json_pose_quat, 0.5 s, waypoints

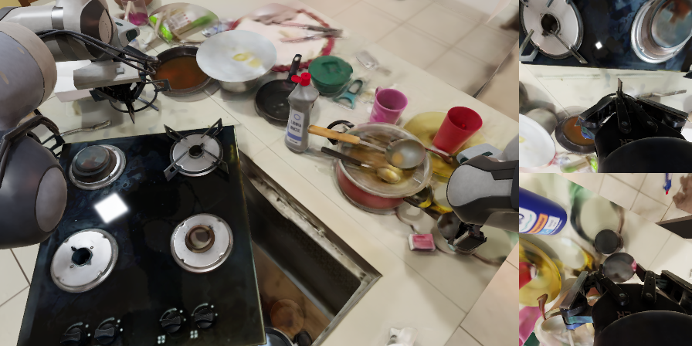R 467 -418 66, 0 -1 -100, -93 36 0, 74. L 769 369 111, -1 -2 -100, -24 97 -1, 4. Camera 148 2 748, 55 2 -84, 4 -100 0
{"right": {"position": [0.467, -0.418, 0.066], "rotation": [0.002, 0.566, -0.824, 0.004], "gripper": 0.074}, "left": {"position": [0.769, 0.369, 0.111], "rotation": [0.005, 0.121, -0.993, 0.008], "gripper": 0.004}}

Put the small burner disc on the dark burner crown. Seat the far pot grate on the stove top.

{"right": {"position": [0.470, -0.418, 0.069], "gripper": 0.060}, "left": {"position": [0.774, 0.379, 0.148], "rotation": [0.001, 0.103, -0.995, 0.002], "gripper": 0.000}}
